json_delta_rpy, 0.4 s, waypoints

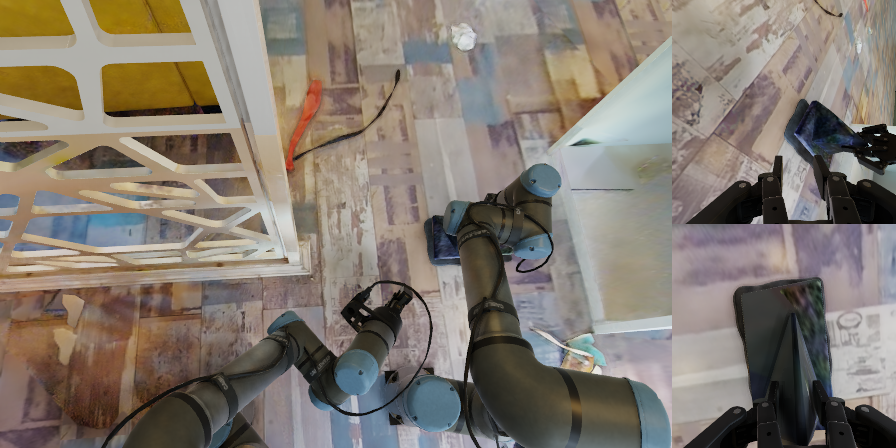R 426 -479 70, -3 2 -100, -99 11 4, 37. L 252 -216 124, 59 -48 -65, 43 -49 76, 34. Camera 103 -1 1144, 32 -6 -95, -7 -100 4

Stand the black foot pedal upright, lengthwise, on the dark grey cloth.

{"right": {"position": {"x": -3.0, "y": -0.8, "z": -14.9}, "rotation": {"roll": 0.1, "pitch": 0.0, "yaw": -0.1}, "grip": 0.00}, "left": {"position": {"x": 0.0, "y": 0.1, "z": -0.2}, "grip": 0.40}}
